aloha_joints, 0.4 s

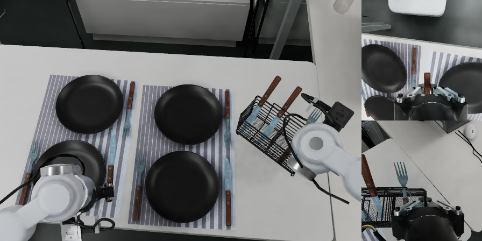R joints 38 39 -75 103 159 2 83, 550 -276 174, 35 -26 -90, -59 -81 0, 3. L joints 14 -17 26 -125 35 -29 70, 409 242 112, 37 -13 -92, -12 98 -18, 14. Camera 147 31 1102, 43 4 -90, 9 -100 0
[0.237, -0.300, 0.452, -2.189, 0.614, -0.500, 1.228, 0.16, 0.661, 0.686, -1.317, 1.802, 2.769, 0.031, 1.444, 0.03]

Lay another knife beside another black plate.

[0.323, -0.354, 0.556, -2.215, 0.894, -0.506, 1.243, 0.00, 0.661, 0.686, -1.317, 1.802, 2.769, 0.031, 1.444, 0.00]
